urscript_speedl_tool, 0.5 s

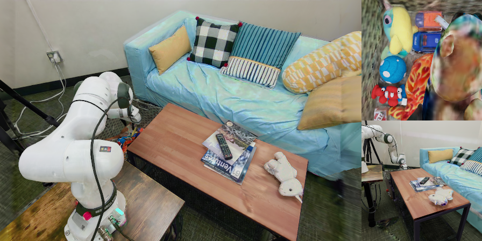R -362 1070 913, 0 100 -2, 93 -1 -38, 62. Camera 1369, 1 73 68, 100 -1 0

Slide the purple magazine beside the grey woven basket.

speedl(in_tool([0.000, 0.001, 0.015, 0.01, 0.00, 0.01]), a=5)
rq_move(1)
